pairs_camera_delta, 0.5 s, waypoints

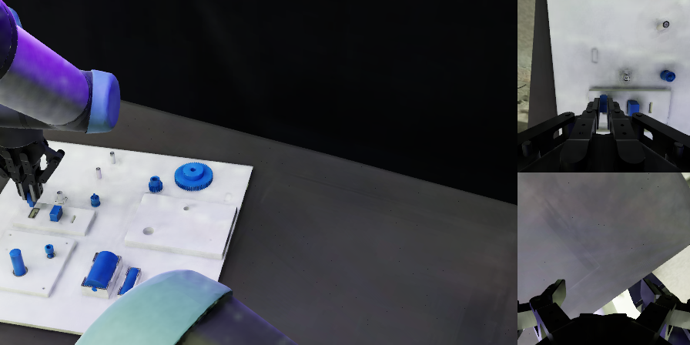R 316 80 825, -1 76 65, 47 58 -67, 85. L -350 24 1278, 0 75 66, 98 13 -14, 9. Camera 911, 0 -76 -66

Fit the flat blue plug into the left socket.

R: position x=+0 y=+0 z=+0 | L: position x=+1 y=+12 z=-7 rotation rx=+0.0 ry=-0.1 rz=+0.1 grip=-8
